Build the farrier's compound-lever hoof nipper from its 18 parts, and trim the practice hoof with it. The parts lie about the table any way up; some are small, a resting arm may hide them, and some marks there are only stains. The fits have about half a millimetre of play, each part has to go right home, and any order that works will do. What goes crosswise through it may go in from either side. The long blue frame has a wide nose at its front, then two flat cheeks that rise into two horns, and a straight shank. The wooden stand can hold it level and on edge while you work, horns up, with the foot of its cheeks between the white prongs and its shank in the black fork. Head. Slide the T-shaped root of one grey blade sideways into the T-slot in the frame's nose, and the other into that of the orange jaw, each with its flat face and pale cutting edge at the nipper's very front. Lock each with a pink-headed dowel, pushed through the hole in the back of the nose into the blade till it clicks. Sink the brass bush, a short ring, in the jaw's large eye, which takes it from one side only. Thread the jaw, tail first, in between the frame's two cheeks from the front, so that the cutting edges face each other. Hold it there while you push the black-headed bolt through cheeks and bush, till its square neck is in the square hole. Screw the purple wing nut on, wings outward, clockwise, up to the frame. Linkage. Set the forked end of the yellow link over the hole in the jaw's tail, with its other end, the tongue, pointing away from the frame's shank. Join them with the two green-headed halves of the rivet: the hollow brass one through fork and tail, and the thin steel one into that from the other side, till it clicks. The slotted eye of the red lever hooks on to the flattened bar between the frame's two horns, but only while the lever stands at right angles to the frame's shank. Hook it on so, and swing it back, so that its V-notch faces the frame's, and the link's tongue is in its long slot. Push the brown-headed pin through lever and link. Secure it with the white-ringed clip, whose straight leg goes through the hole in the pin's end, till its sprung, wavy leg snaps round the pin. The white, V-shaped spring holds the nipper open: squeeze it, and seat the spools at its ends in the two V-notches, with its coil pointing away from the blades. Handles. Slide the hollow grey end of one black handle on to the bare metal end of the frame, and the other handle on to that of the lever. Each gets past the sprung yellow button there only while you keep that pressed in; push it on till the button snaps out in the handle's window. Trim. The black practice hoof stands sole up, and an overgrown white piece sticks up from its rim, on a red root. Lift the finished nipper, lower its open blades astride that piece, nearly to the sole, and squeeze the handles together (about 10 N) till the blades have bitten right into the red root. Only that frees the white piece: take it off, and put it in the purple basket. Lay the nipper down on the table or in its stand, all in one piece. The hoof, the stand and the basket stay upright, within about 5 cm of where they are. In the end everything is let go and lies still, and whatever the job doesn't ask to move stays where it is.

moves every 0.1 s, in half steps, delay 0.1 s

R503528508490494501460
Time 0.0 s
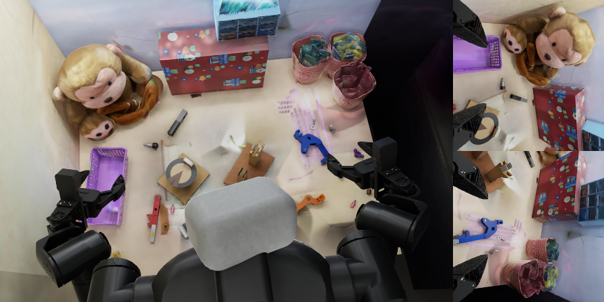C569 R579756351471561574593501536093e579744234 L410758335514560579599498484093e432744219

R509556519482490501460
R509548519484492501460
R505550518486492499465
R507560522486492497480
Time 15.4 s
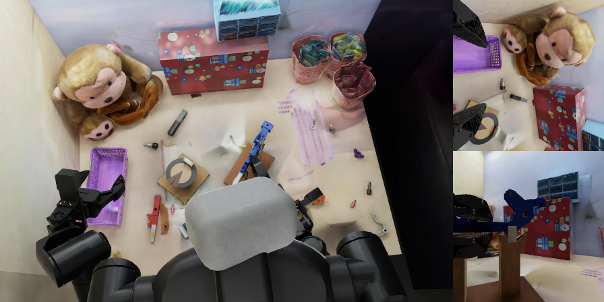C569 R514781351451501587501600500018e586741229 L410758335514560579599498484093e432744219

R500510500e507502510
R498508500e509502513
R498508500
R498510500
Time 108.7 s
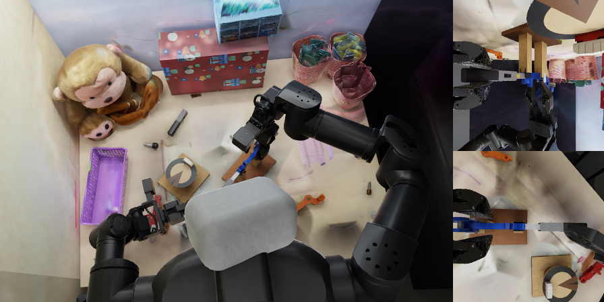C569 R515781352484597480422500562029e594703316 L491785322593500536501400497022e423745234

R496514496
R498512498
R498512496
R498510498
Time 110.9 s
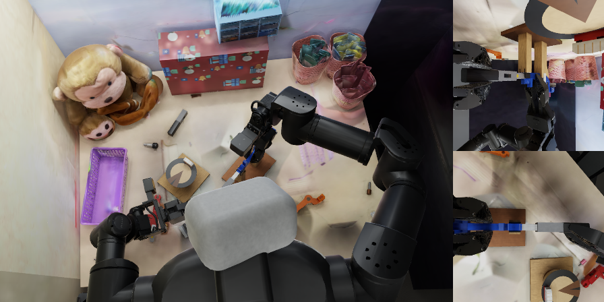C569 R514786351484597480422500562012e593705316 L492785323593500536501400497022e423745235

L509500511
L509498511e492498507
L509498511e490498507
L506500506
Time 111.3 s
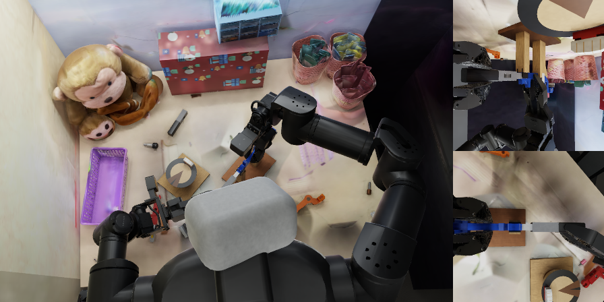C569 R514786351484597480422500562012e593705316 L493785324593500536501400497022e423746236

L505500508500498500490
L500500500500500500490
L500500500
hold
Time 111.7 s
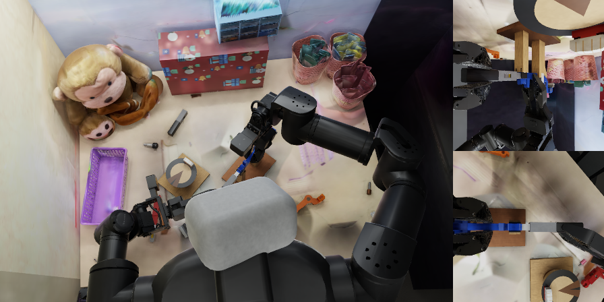C569 R514786351484597480422500562012e593705316 L494785325593500536501400497022e423745237

hold
hold
L500500500498500498490
L500500502494500494490
L500500502496500496490
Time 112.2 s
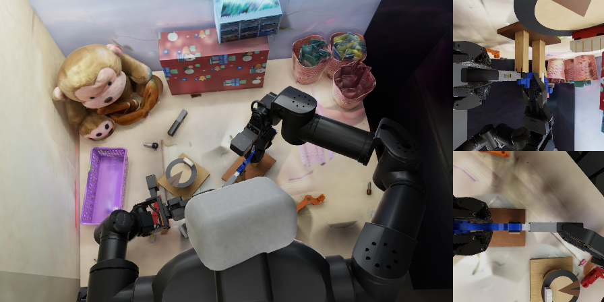C569 R514786351484597480422500562012e593705316 L494785325593499536500400498022e423745237

L500500500
hold
L502500500504500504490
L502500500506500506490
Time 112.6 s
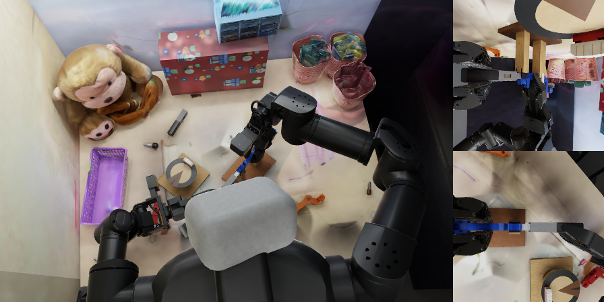C569 R514786351484597480422500562012e593705316 L494785325593499536499400499022e423745238

L500500500505500508490
L500502500506500506490
L498502500504500504490
L498500500500500500490e488496497
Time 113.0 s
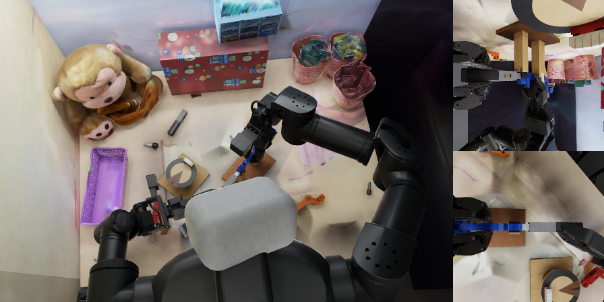C569 R514786351484597480422500562012e593705316 L494785325593501536503400496022e422745237

Le490496501
L500500500498500498490
L500500500496500496490
hold
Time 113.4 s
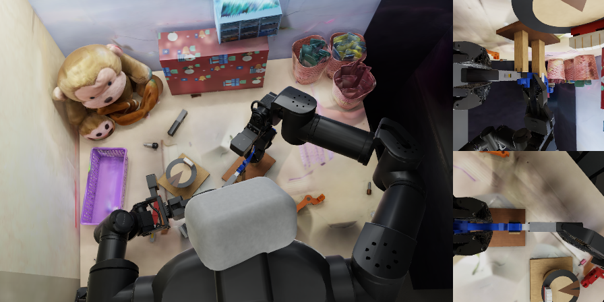C569 R514786351484597480422500562012e593705316 L494785325593500536502400496022e421745237

L500500502
hold
hold
L500500500
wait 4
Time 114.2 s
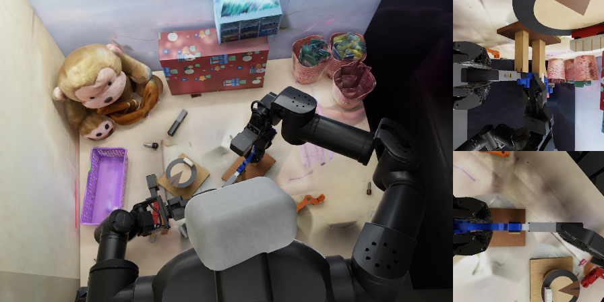C569 R514786351484597480422500562012e593705316 L494785325593500536501400498022e421745237

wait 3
L500500500504500504490
L500498500507500508490
L500500498507500508490
L500500498504500504490
L500500500498500498490
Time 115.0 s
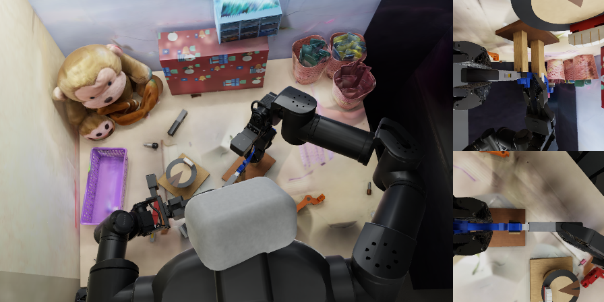C569 R514786351484597480422500562012e593705316 L494785325593502536504400494022e421745236

L500502502494500494490
L500502502491500489490
L500500504491500489490
L500500504493500492490
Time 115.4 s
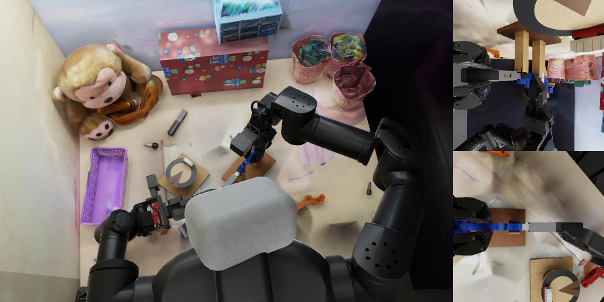C569 R514786351484597480422500562012e593705316 L494785325593499536499400499022e422745238

L500498502494500494490
L502498502500500500490
L502498500506500506490
L502500500507500508490
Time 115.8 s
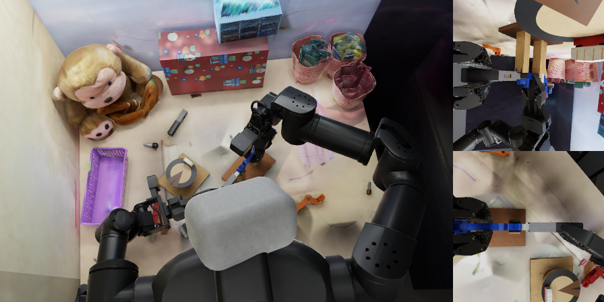C569 R514786351484597480422500562012e593705316 L494785325593498536497400501022e422745239

L500500500506500506490
hold
hold
hold
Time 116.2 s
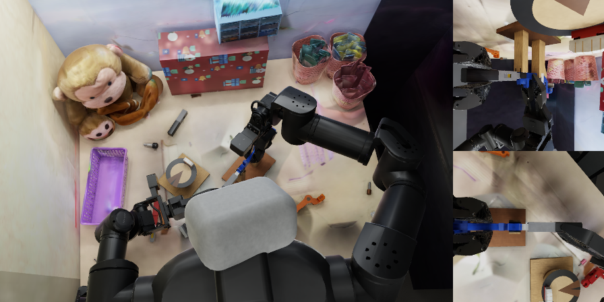C569 R514786351484597480422500562012e593705316 L494785326593500536500400498022e422745238

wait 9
L504500504
L505500508
L505502508
L507500508
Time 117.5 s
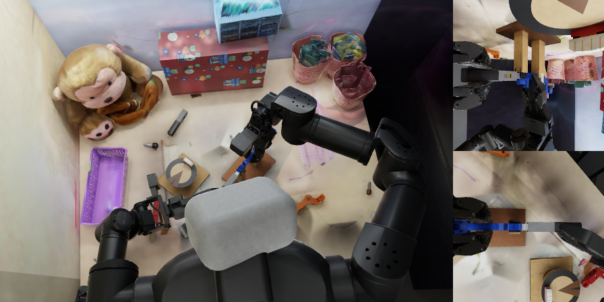C569 R514786351484597480422500562012e593705316 L495785326593500536501400498022e422745238

L509500509
L509500509
L509500509500500498490
L509500509
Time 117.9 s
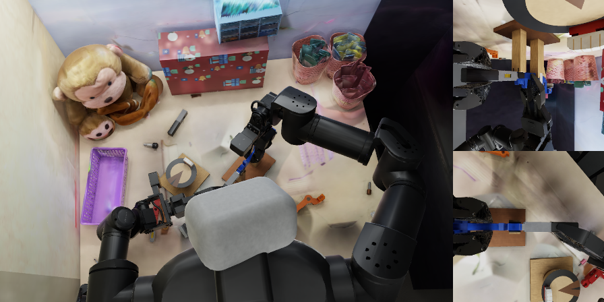C569 R514786351484597480422500562012e593705316 L496785327593500536501400498022e423746239

L507498508
L506498504
L500500500
hold
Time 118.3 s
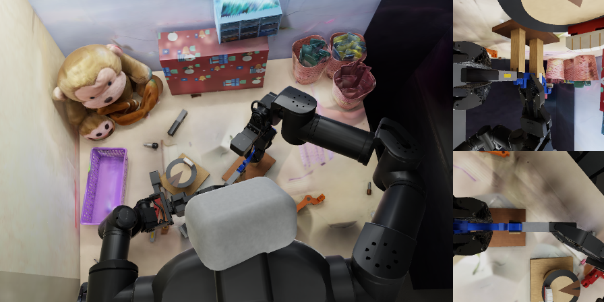C569 R514786351484597480422500562012e593705316 L496785328593499536500400498022e423746240

hold
hold
L504500502
L506500504
L504500504
L500500500
hold
L500500498
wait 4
L498500498
hold
L496500496
L496500496
